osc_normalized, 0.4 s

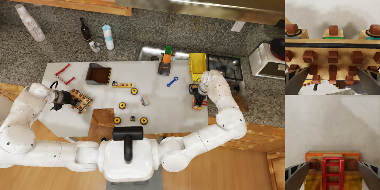R 392 -465 50, 0 0 -100, 97 -26 0, 77. L 381 355 144, 39 -28 -88, 57 82 -1, 77. Camera -117 -39 1085, 48 -3 -88, -3 -100 2

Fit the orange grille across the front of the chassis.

[0.000, 0.000, 0.000, 0.000, 0.000, 0.000, 0.17, 0.000, -0.033, 0.001, 0.045, -0.011, -0.085, 0.16]
